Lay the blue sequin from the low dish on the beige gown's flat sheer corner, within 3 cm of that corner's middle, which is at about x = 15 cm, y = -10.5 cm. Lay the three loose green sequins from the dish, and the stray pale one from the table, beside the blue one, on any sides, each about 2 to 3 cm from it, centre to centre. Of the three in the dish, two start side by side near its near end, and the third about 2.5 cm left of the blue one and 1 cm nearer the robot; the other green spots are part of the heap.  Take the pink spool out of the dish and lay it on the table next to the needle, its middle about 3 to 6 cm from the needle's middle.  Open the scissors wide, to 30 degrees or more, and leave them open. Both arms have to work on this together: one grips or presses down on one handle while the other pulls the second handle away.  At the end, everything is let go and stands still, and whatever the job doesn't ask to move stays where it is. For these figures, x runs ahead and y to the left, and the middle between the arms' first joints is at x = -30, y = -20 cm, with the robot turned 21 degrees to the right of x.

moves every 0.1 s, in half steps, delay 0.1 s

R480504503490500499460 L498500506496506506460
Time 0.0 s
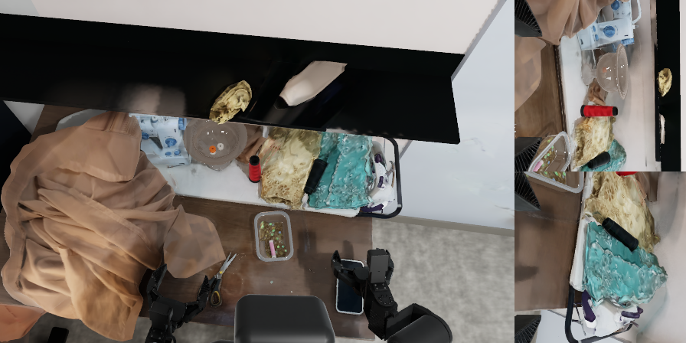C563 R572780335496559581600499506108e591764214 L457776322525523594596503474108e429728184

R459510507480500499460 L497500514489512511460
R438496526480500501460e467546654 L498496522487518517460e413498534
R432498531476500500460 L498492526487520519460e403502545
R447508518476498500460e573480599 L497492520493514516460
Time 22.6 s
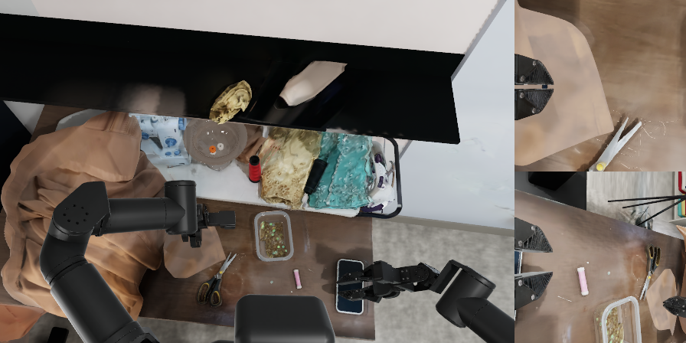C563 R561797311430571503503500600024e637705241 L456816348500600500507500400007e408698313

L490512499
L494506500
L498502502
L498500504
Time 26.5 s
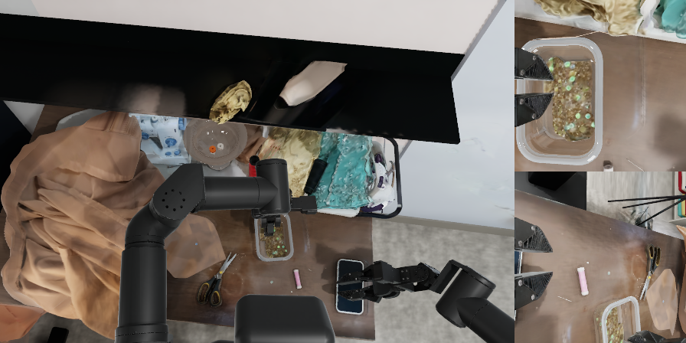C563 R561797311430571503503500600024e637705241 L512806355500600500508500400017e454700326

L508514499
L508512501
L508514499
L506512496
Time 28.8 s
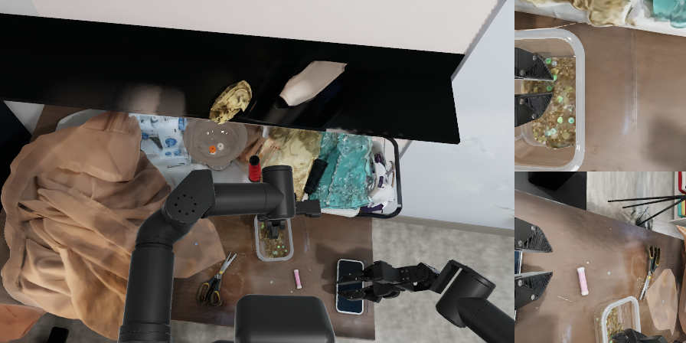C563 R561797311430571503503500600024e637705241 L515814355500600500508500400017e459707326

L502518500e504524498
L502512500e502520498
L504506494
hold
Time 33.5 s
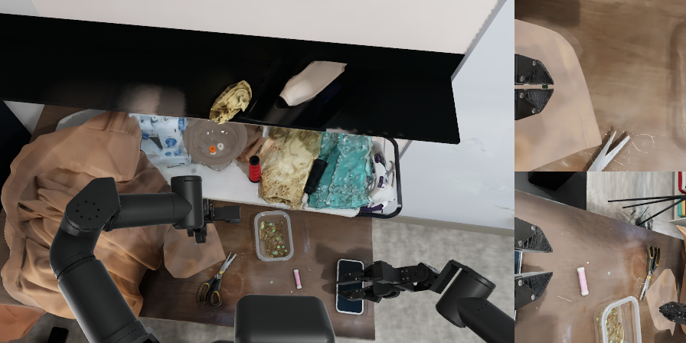C563 R561797311430571503503500600024e637705241 L460818352500600499507499400007e412699316

hold
hold
L500500502502500500512
L500500502502500500512
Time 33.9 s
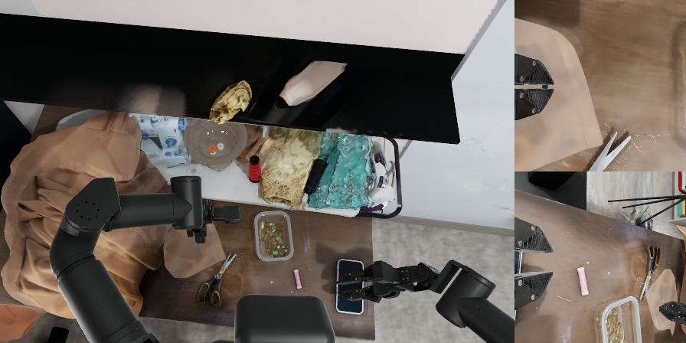C563 R561797311430571503503500600024e637705241 L459818352500600500507500400007e412699316

L500500502500500500509
hold
hold
L502500496
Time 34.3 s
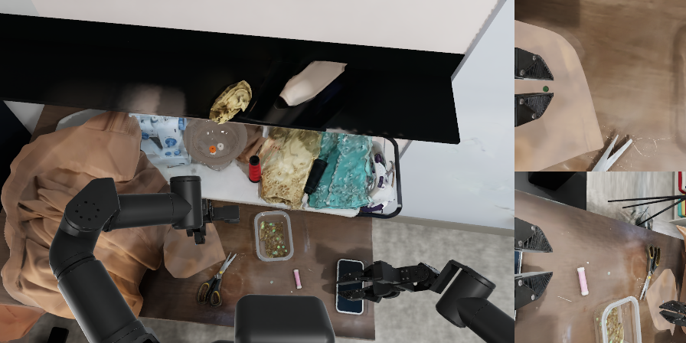C563 R561797311430571503503500600024e637705241 L459818352500600500508500400017e412699316

L502500496
L514476497
L524450496
L550448500
L564462497
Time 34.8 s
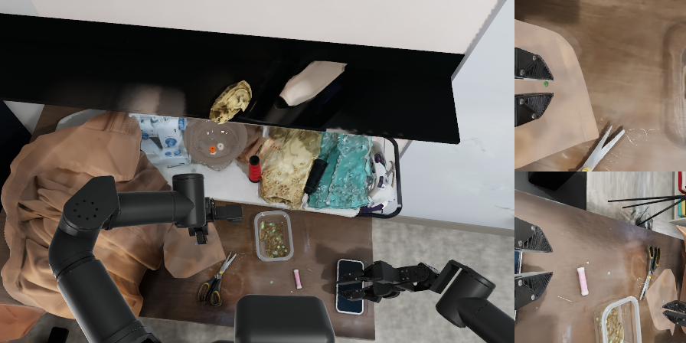C563 R561797311430571503503500600024e637705241 L462813351500600499508499400017e413697317

L568474499
L566480497
L570482497
L570484497
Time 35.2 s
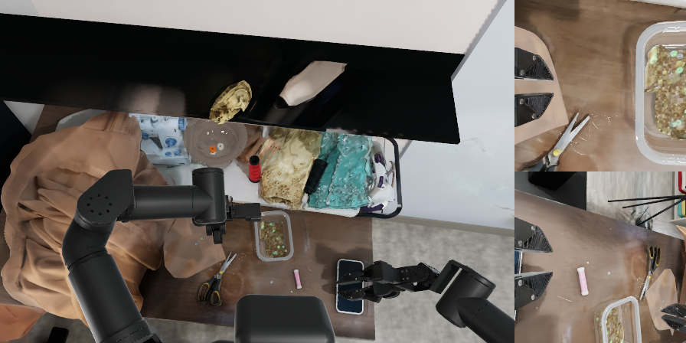C563 R561797311430571503503500600024e637705241 L476807349500600499508499400017e421696320

L570486497
L570486497
L571486495
L570490497
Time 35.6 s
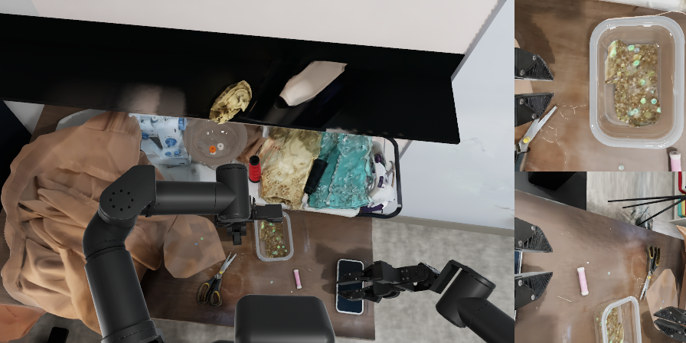C563 R561797311430571503503500600024e637705241 L490804347500600499508499400017e432697324

L573492495e567492511
L571494495e568488509
L564498502
L556504502
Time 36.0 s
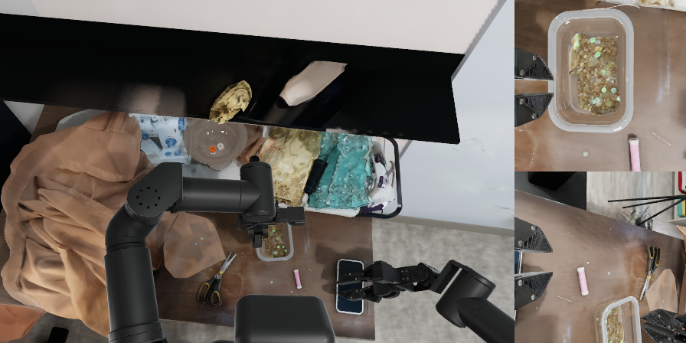C563 R561797311430571503503500600024e637705241 L504803345500600499507499400017e444697326

L550508498
L540508499
L524504500
L514510501
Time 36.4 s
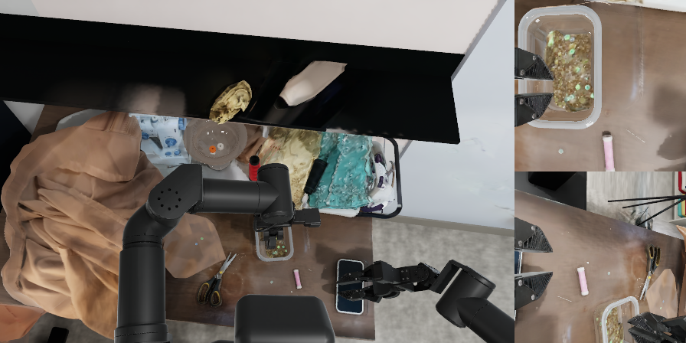C563 R561797311430571503503500600024e637705241 L513804344500600499507499400017e453699327

L510518505
L510520503
L506518502
L506516502
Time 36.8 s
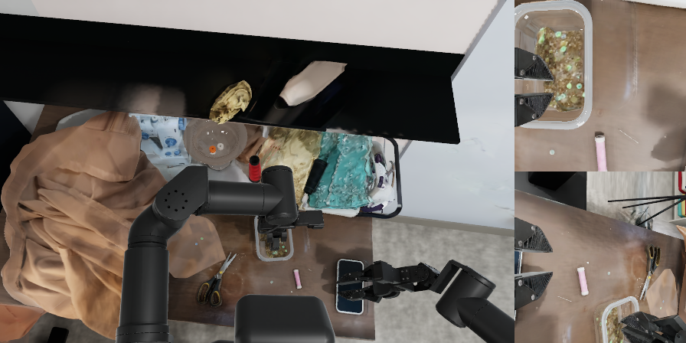C563 R561797311430571503503500600024e637705241 L516807344500600499508499400017e456701326

L504514502
L504514502
L504512504
L502508504
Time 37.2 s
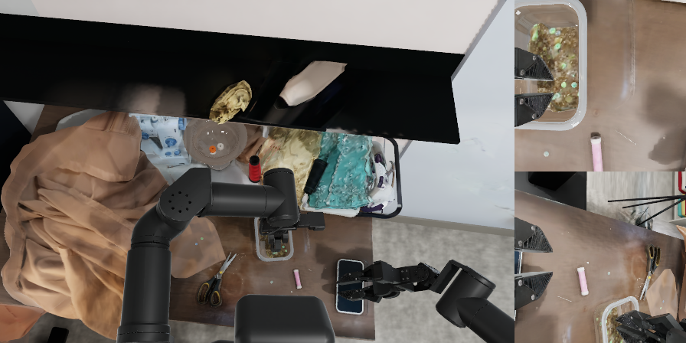C563 R561797311430571503503500600024e637705241 L517810344500600499508499400017e457703326

L500504506
L500502506
hold
hold
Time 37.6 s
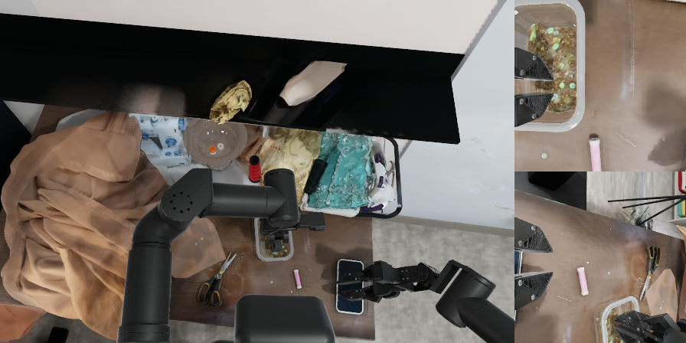C563 R561797311430571503503500600024e637705241 L517810344500600499508499400017e458703326

hold
L504510504
L510518505
L510520503
L508516499
L502514496
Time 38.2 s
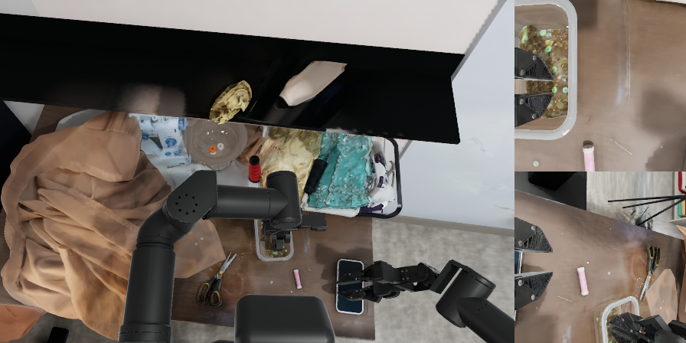C563 R561797311430571503503500600024e637705241 L518813346500600501507501400017e460705326

L500516496
L500516496
L500516494
L500510494
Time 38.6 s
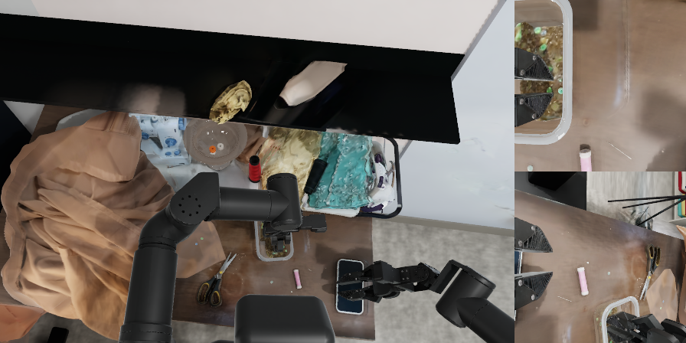C563 R561797311430571503503500600024e637705241 L519816346500600501507501400017e461707326

L498504494e496514500
L498502494e496512500
L500502494
L498502494
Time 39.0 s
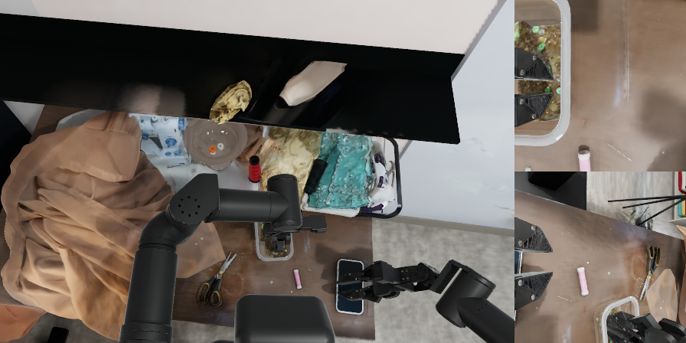C563 R561797311430571503503500600024e637705241 L519817346500600501507501400017e460708326

L498502494
L498502494
L498502494
L498502494
L498500496498498500488
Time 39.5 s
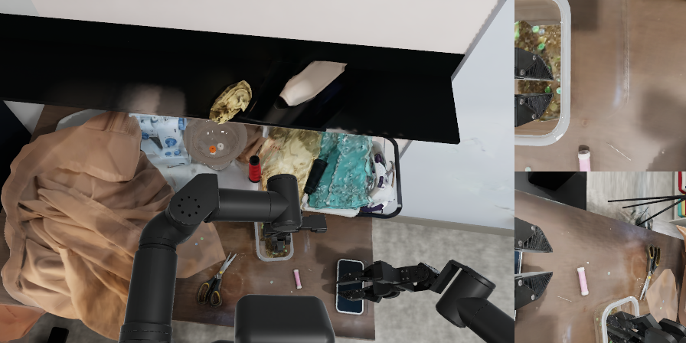C563 R561797311430571503503500600024e637705241 L519817346500600501507501400017e460709326

L498500496498498500488
L498500496500500500492
hold
hold
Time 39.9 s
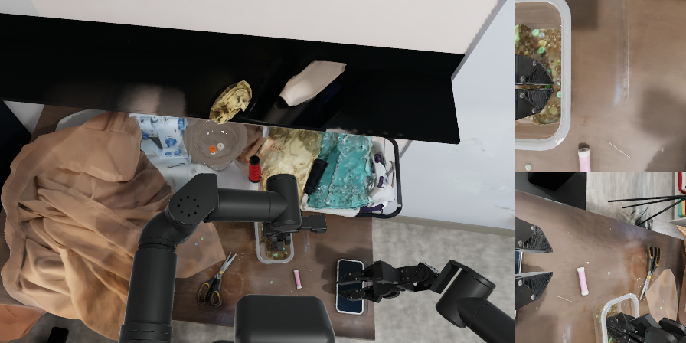C563 R561797311430571503503500600024e637705241 L519817345501600500508500400006e460709326

hold
L500500502500500502505
hold
hold
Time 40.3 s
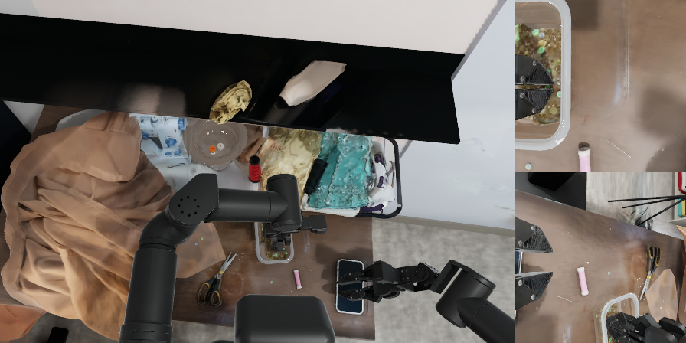C563 R561797311430571503503500600024e637705241 L519817345500600500508500400006e460709326

hold
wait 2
L498472502
L498444502
L486424529
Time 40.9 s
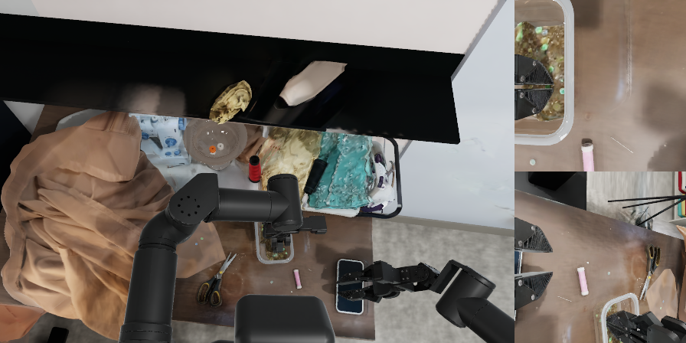C563 R561797311430571503503500600024e637705241 L518814344499600499508499400006e460707326

L472420554
L450450557
L439480546
L436496532
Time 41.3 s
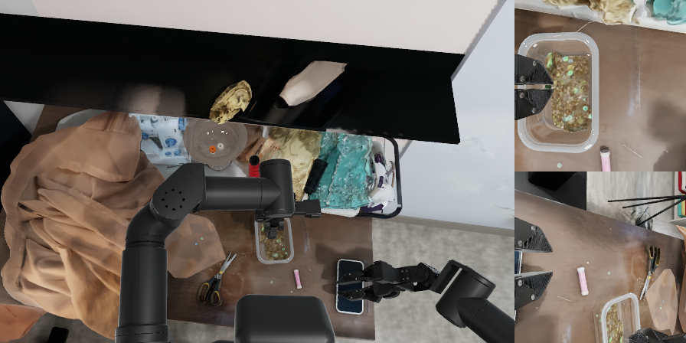C563 R561797311430571503503500600024e637705241 L511803351500600499507499400006e453698326

L435496517
L431496505
L430498503
L432502503
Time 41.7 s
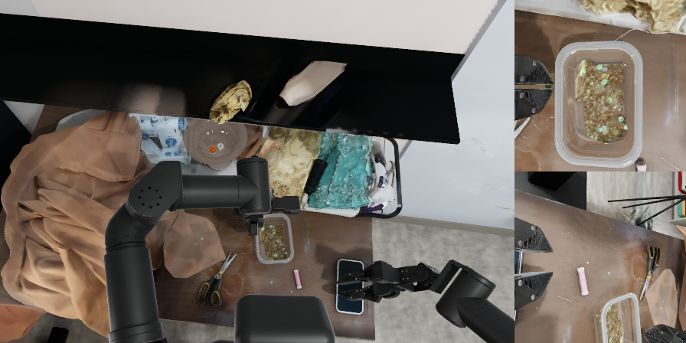C563 R561797311430571503503500600024e637705241 L498804353500600499508499400006e442696326

L430504499
L430506499
L430506501
L428508499
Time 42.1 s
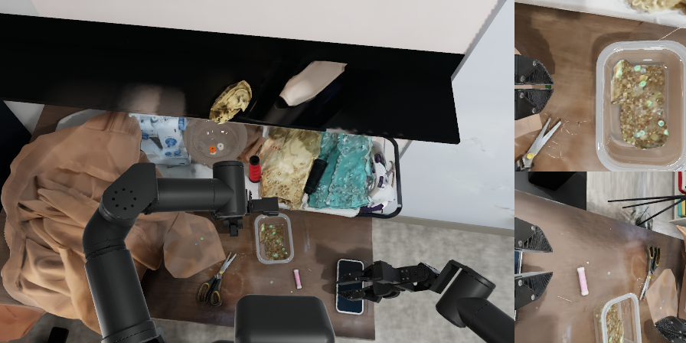C563 R561797311430571503503500600024e637705241 L484806353500600500507500400006e430695323

L430508499
L432508499
L430508499
L430508499
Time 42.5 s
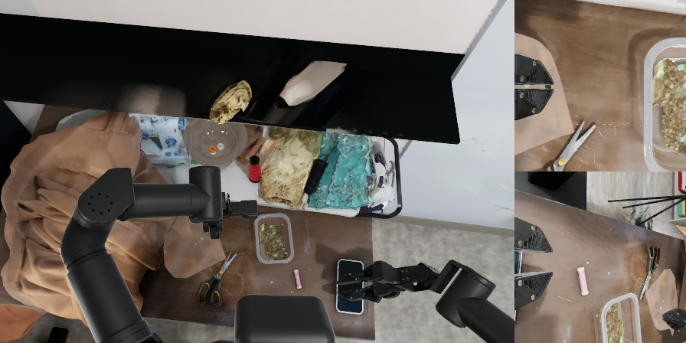C563 R561797311430571503503500600024e637705241 L469809352500600500507500400006e419694319

L434510499
L440510500
L448510500
L460506501
